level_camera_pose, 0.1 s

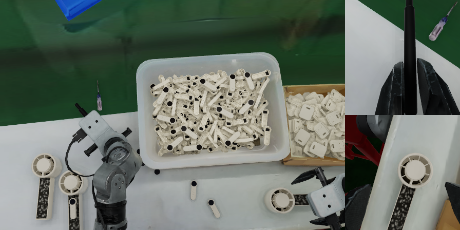R 284 756 9, -52 83 -21, -36 1 93, 80. L -183 831 183, -49 69 53, 73 0 68, 11. Camera 867, 0 97 26, 100 0 0
R571689252448583479464501593080 L454708296451569553573500568011

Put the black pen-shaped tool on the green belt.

R571689252448583479464501593081 L454707296451569553573500568000
